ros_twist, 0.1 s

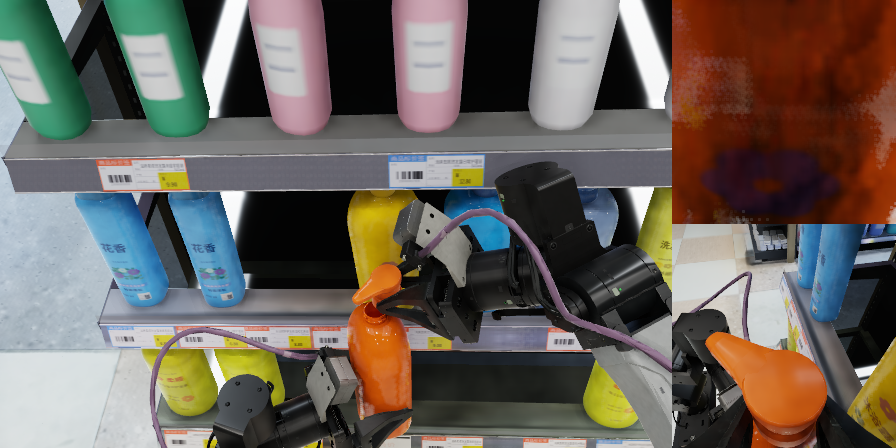R 208 30 456, 17 89 -43, 98 -19 0, 31. L 205 43 266, 44 -90 -1, -90 -44 2, 79. Camera -246 5 1077, 66 11 -74, 7 -99 -8

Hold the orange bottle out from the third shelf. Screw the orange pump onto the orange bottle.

right_twist: {linear: {x: 0.000, y: 0.007, z: -0.006}, angular: {x: 0.00, y: 0.00, z: 0.00}}
right_gripper: {position: 0.000}
left_twist: {linear: {x: 0.000, y: 0.000, z: 0.000}, angular: {x: 0.00, y: 0.00, z: 0.00}}
left_gripper: {position: 0.039}
